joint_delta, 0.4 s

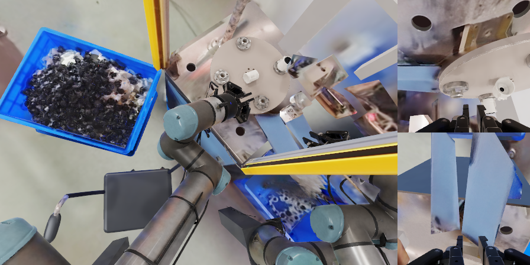R joints -104 -64 -143 -30 102 -40, 356 -509 809, 56 8 -83, -43 88 -21, 25. L joints 34 -50 88 -187 -105 19, 529 -335 818, 24 -84 -49, 97 20 14, 14. Camera 349 -40 1422, 17 -17 -97, -24 -96 13

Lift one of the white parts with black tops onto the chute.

R500500500500500500499 L507502461580487712537
